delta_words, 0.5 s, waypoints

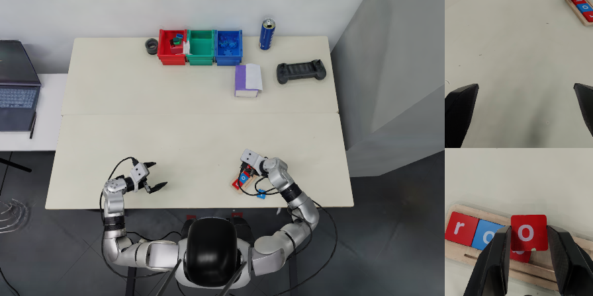R 92 1080 273, -51 83 23, 44 2 90, 31. L -240 1026 231, 76 50 42, 52 -7 -85, 83. Camera 1127, -1 95 31, 100 1 0

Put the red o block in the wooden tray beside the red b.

R right 36 down 11 away 7 tipnear 1 cw 16 tipright 3 close 5
